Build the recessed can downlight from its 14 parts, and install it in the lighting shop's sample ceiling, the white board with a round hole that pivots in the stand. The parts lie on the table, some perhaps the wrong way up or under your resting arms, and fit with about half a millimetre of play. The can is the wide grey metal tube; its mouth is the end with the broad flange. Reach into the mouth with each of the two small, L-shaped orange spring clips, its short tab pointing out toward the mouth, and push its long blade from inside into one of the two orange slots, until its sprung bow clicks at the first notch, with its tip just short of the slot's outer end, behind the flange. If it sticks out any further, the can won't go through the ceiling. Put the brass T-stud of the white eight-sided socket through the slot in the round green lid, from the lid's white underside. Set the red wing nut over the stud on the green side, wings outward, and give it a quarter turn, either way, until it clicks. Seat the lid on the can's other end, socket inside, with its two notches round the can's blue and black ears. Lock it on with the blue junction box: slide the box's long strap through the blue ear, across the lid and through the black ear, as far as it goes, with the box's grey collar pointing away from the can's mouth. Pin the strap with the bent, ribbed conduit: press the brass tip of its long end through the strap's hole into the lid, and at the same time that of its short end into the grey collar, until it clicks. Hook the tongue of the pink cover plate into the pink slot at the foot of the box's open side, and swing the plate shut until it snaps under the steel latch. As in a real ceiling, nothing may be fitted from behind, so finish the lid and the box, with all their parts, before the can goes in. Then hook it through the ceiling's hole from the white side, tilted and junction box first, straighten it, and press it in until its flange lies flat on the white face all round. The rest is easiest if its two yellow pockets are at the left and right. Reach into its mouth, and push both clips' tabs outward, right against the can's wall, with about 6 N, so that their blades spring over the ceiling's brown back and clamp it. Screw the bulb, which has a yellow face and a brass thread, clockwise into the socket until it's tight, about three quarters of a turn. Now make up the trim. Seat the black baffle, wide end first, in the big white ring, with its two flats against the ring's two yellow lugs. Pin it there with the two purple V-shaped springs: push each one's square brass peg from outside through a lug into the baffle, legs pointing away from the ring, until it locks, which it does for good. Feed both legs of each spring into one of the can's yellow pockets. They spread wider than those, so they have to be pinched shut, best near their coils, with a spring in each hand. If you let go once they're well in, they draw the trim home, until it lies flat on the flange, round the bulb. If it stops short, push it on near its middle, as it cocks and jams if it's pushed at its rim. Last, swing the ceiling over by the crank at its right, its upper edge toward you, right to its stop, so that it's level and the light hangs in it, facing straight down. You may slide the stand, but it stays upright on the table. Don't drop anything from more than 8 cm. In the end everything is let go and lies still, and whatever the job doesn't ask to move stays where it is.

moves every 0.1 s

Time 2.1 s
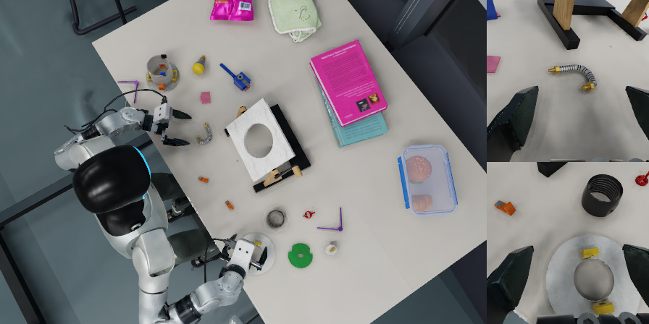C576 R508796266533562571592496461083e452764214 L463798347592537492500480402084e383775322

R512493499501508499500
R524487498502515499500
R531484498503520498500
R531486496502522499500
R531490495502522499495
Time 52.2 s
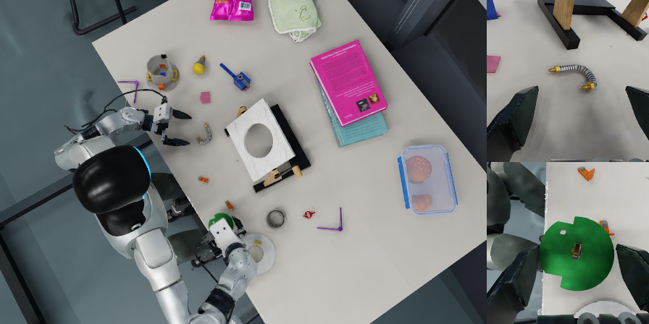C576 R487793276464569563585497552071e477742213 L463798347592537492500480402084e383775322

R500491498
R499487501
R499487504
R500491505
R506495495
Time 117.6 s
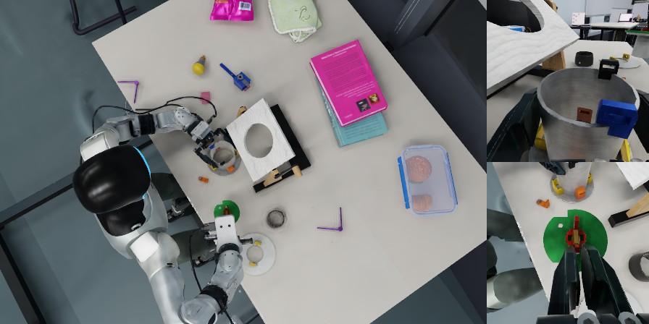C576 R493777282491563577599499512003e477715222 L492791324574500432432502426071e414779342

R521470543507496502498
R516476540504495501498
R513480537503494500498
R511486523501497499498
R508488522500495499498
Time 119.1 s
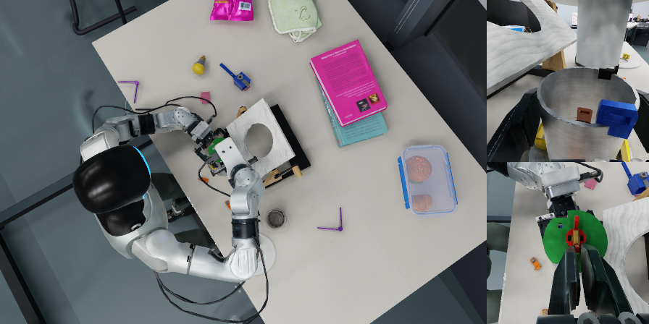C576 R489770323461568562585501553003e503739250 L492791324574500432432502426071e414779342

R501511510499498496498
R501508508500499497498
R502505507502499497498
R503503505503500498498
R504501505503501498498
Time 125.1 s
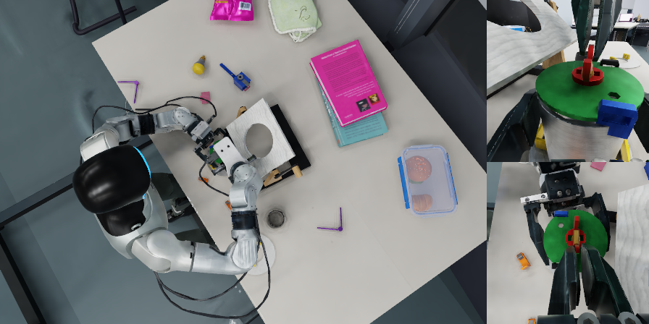C576 R489782325462572558583499556003e502745254 L492791324574500433433502426071e414779342

R499505501
R499502500
hold
hold
R499501500500500500514 L500500500500500500514
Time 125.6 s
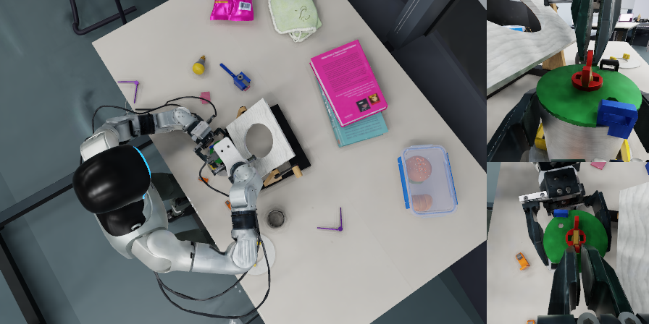C576 R489783325461572558583499556005e502746254 L492791324574500433433502426073e414779342

R499501500500500500514 L500500500500500500512
R499501500500500500510 L500500500500500500509
hold
hold
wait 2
R504494495 L490499510
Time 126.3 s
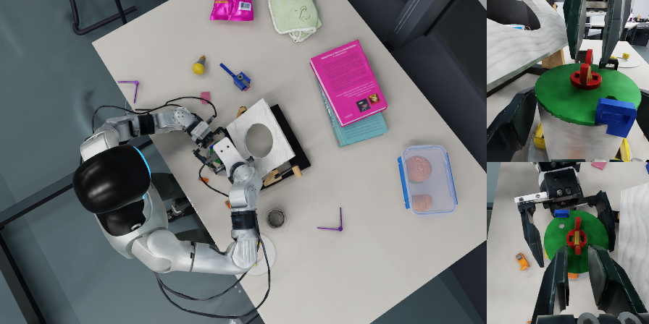C576 R488783325462572558582499557016e502746254 L492791323574501432432501426082e414779342

R507487490 L480499519
R509483487 L476485524498495500500
R508481488 L479472522497491500500
R505485492 L486470513497492499500
R502490497 L492466512496488500500
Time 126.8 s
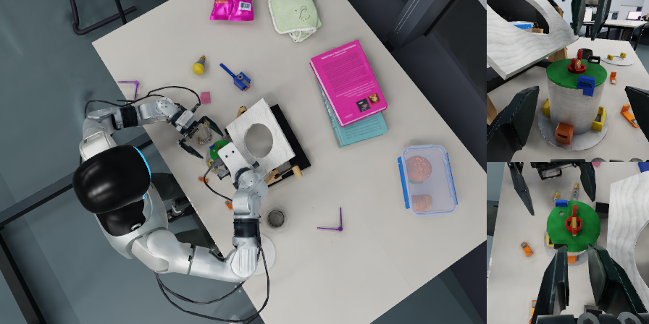C576 R492778321462572558583498556016e502742250 L482787331577504437437499422082e402774345

R500494499 L493463515496483502500
R501496500 L493463518497480503500
R501497500 L497465519497479503500
R502497500 L499472522498478503500
R502497500 L500477523499478504500
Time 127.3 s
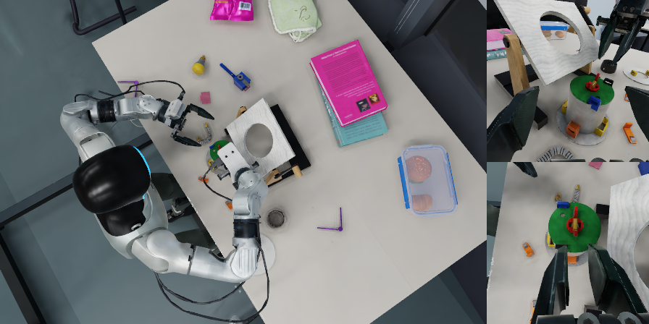C576 R492778320462572558582498557016e502742250 L478776339592509462462492408082e390764346

R501498500 L501483525499478504500
L502487525499478505500
L503492526499478505500
L504496525500479506500
L505502526500479507500
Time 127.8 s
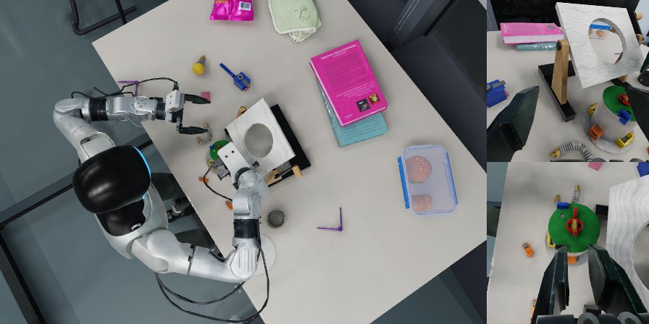C576 R492777320462572558582498557016e502742249 L480772350598518497499489401082e387760347

L506505527500479508500
L507510527499479508500
L507516526499479509500e516513504
L507520527498479509500
L507523529498478511500
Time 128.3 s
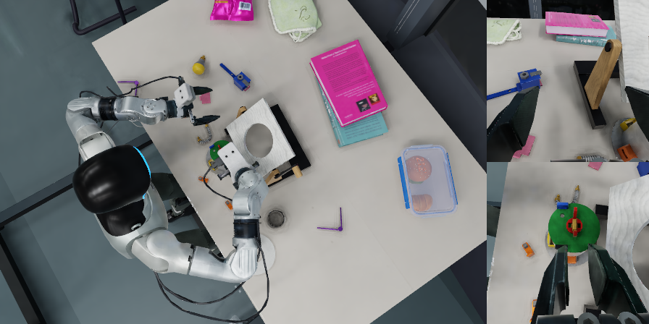C576 R492777320462572558582498556016e502742249 L484776362592528527531490405082e395764349

L508527530498478512500
L509529529498479512500
L509533529498480512500
L509532528499482511500
L506525522499486509500
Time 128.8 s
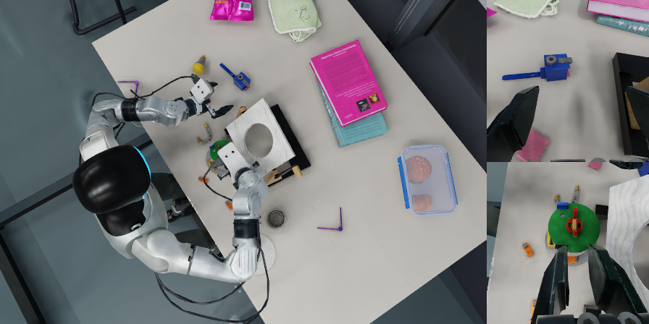C576 R492777320462572558583498556016e502742249 L490788373576542549557493418082e408771350

L504520519501489507500
L504516516501491505500
L505513515501492504500
L504510513501494503500
L503507511501495503500
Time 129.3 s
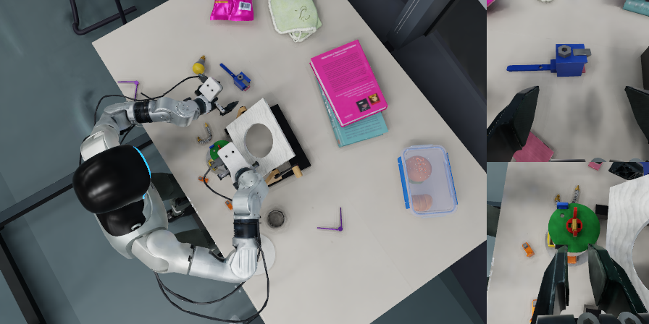C576 R492777320462572558583498556016e502742249 L492795378567548557566497425082e415773349

L503505509501496502500
L503503508501496501500
L503503508502496501500
L504503508502496501500
L504501508502497501500
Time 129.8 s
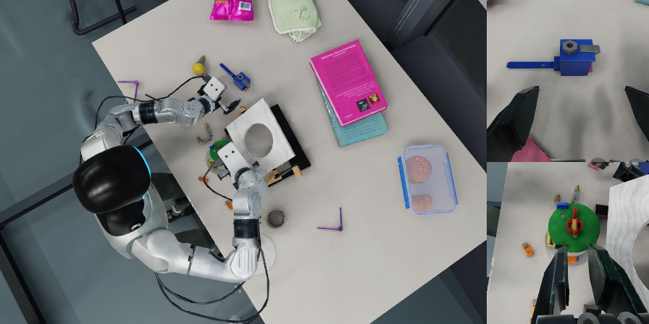C576 R492777320462572558583498556016e502742249 L493798380562551559570499428082e418774349

L502499506
L501497504
L502496502
L502496503
L501496503
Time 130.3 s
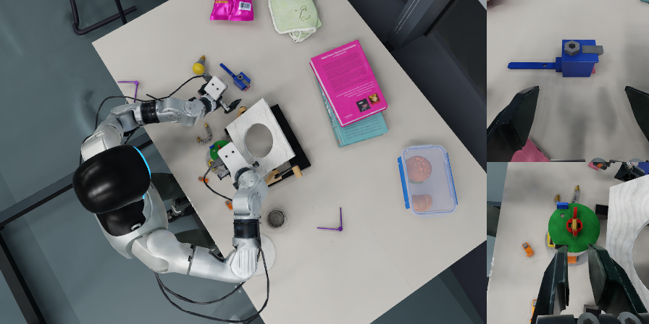C576 R492777320462572558583498556016e502742249 L493799381561551560570500429082e419774349

L501497502
L501497501
L501497501
L501498501
hold
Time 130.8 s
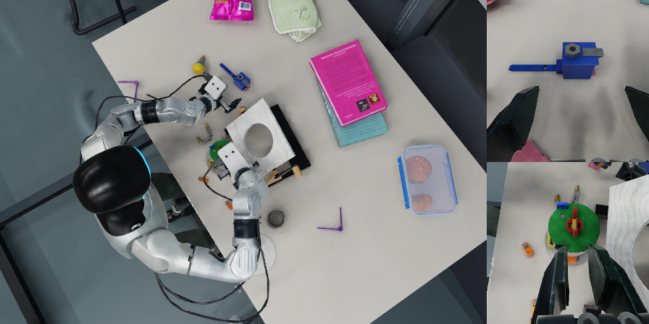C576 R492777320462572558583498556016e502742249 L493798381561550561570500429082e419774349

hold
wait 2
L505504506
L509508511
L508509511
L506511508500500501469
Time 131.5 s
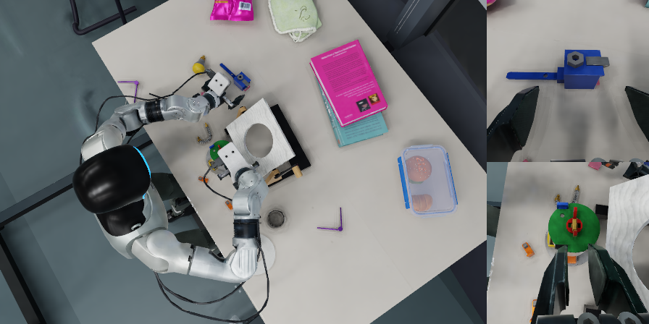C576 R492777320462572558583498556016e502742249 L496799385561549562571500430076e422773349

L506509506500500501469
L506508506500500501483
L505507505
L505507504
L505507504
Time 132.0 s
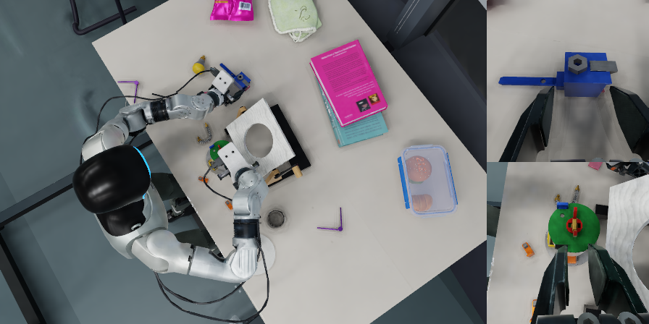C576 R492777320462572558583498556016e502742249 L498802388561550562572499430052e425773349

L505506504
L504505503
L502503501
L501502499
L501501498
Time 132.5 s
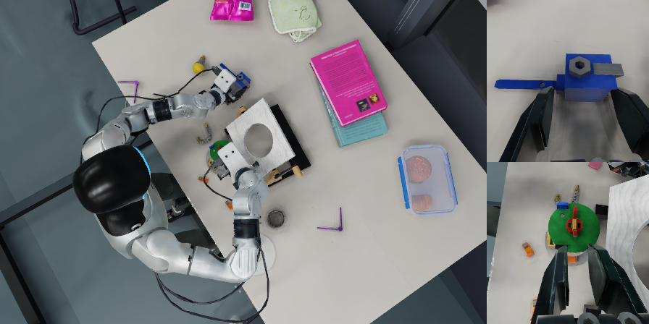C576 R492777320462572558583498556016e502742249 L499803389561550562572500430052e427773348

L501501498
L501501498501501501472
L501501499500501500472
L501500500500500500486
L500500500500500500487
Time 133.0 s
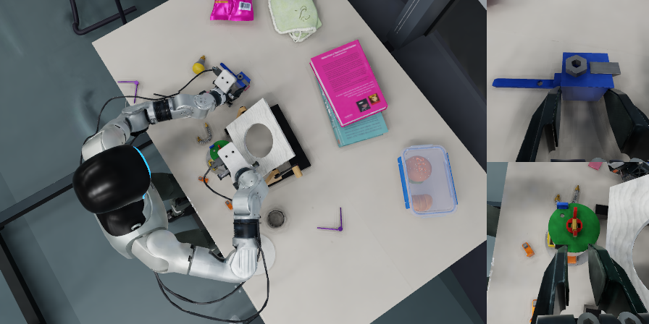C576 R492777320462572558583498556016e502742249 L500803389561550562571500430038e426773349

L500500500500500500487
L500500499500500500487
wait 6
L496486497500503500490
L493472495500505500490
L485471487499512500490
L478478480498517499490
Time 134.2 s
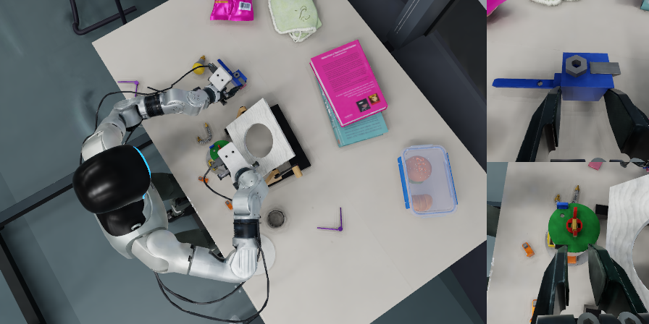C576 R492777320462572558583498556016e502742249 L495796386565550557564502423038e420770352

L475484476498521499490
L477483474498522498490
L477483476499522497490
L476484476499522497490
L477484477499521496490
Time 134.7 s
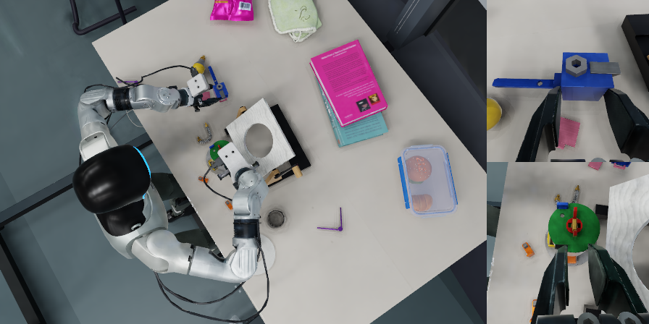C576 R492777320462572558583498556016e502742249 L482794375579553531535501406038e400761354

L477484479499521496490
L477485480500521496490
L477484483502521496490
L477486483502521496490
L477487484502521496490e479486489
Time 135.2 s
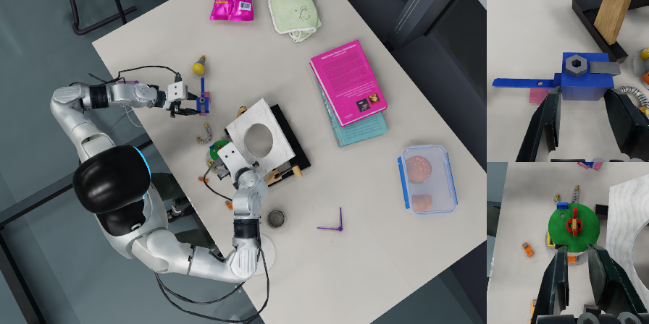C576 R492777320462572558583498556016e502742249 L469792364585553501503497400038e387751351

L476489484503521496490e482491488
L474492485503520497490
L472497485503520498490
L472499485503520498490
L470502485503521498490
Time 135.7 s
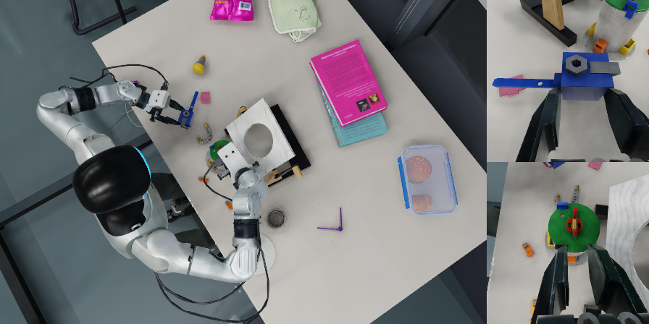C576 R492777320462572558583498556016e502742249 L457791354582550473470499405038e381748346

L469504485502521499490
L468507484502520500490
L467510483501520501490
L467515483501519501490
L468519483500518502490
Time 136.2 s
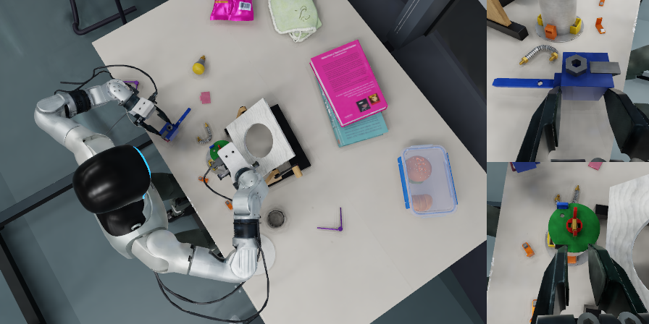C576 R492777320462572558583498556016e502742249 L445794345570549449440502420038e379751343

L477524490500511502490
L485528496500505502490
L491522499
L491515500499500503490
L493510500499499503490
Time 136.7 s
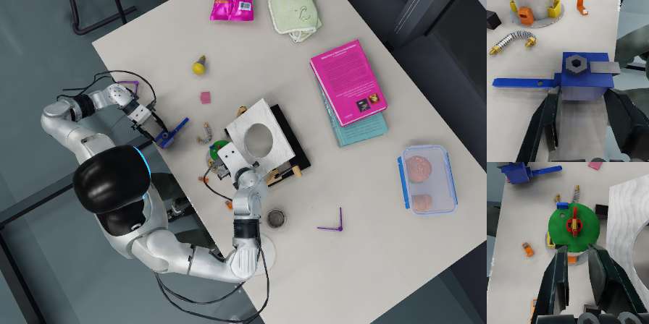C576 R492777320462572558583498556016e502742249 L442802343566550443434502425038e381757342

L494510501499498502490
L494508501499498502490
L494505502
L495503502499499502516
L495503502499499502516
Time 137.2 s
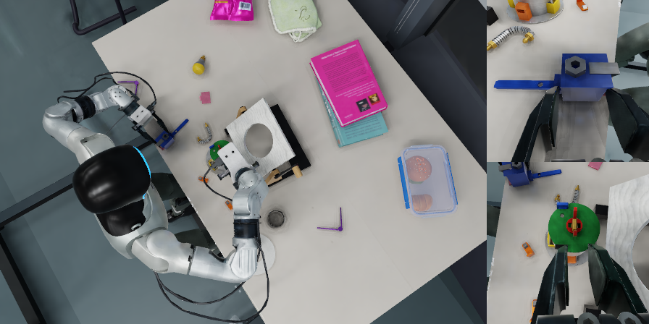C576 R492777320462572558583498556016e502742249 L442803342566550443433502425047e381758342

L495503502499498502511
L495503502499498502500
L497501501
L498500501
hold
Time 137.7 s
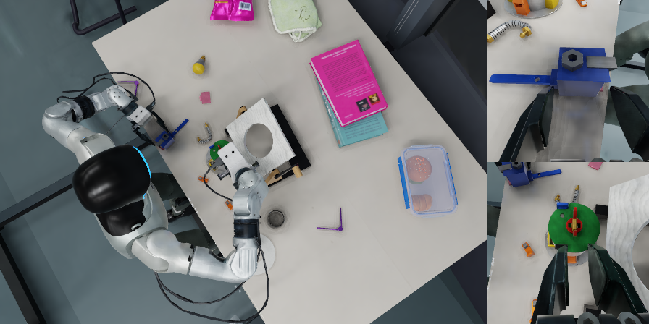C576 R492777320462572558583498556016e502742249 L440804342565550443434500425053e381757341

L495495506
L491492510
L490491511
L494494508
L495495506
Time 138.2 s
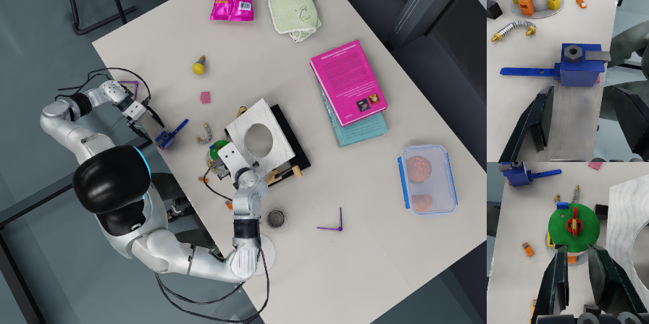C576 R492777320462572558583498556016e502742249 L437802345565550443434500425053e380756342

L494495506
L494494506
L495495507
L495495506
L494495506
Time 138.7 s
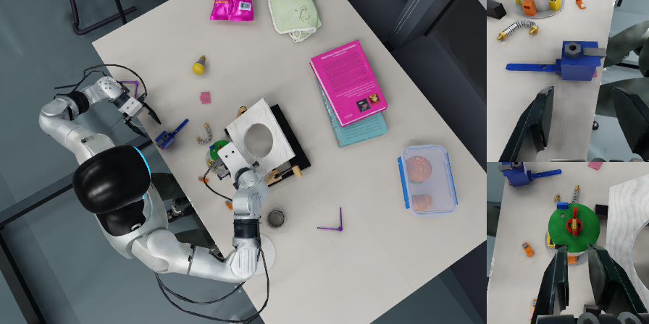C576 R492777320462572558583498556016e502742249 L435800347565550443434500425053e380755342

L496496505e501491505
L498498504e501493505
hold
hold
hold
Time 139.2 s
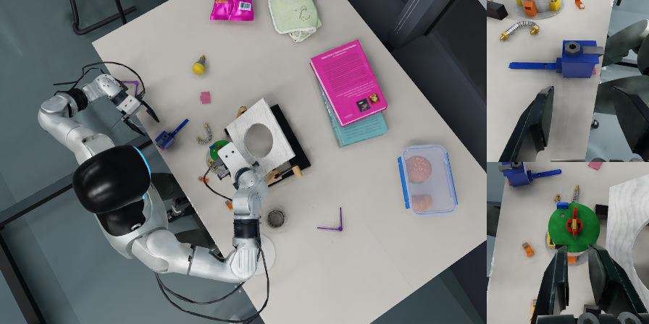C576 R492777320462572558583498556016e502742249 L434799348565550443434501425053e380752343

hold
R498488501502508501513 L506490496498492499500
R496477501504516501513 L512479492497485497500
R492475500505519502519 L518474490498482495508
R491481500505519502513 L523475493499481493508
